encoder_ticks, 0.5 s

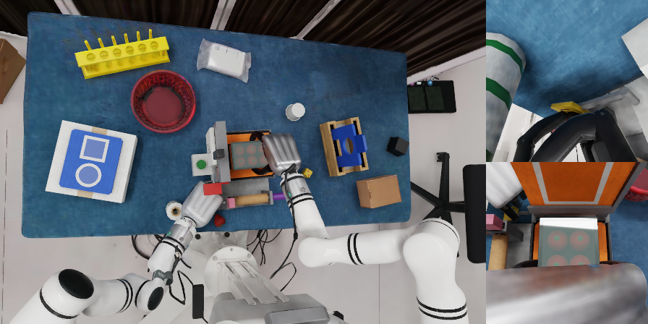R joints 100 -93 5 -99 19 72 -31, 421 12 125, -6 50 -87, 99 10 -1, 69, tips -14 86 132, -28 142 148, -26 72 85, -38 80 64, -56 81 57. L joints -42 -89 9 -103 62 59 45, 281 125 22, -31 -38 -87, 77 -63 0, 0, tips 18 100 101, 46 110 131, 41 79 83, 54 82 67, 68 86 54. Camera 348 258 949, 6 -25 -97, 0 -97 25
3186,994,2110,916,2259,2871,1693,69,-14,86,132,-28,142,148,-26,72,85,-38,80,64,-56,81,57,1571,1037,2149,871,2757,2721,2557,0,18,100,101,46,110,131,41,79,83,54,82,67,68,86,54

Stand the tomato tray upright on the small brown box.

3126,1091,2055,750,2132,2932,1742,45,-14,86,132,-28,142,148,-26,72,85,-38,80,64,-56,81,57,1571,1037,2149,871,2757,2721,2557,0,18,100,101,46,109,131,41,79,83,54,82,67,68,86,54
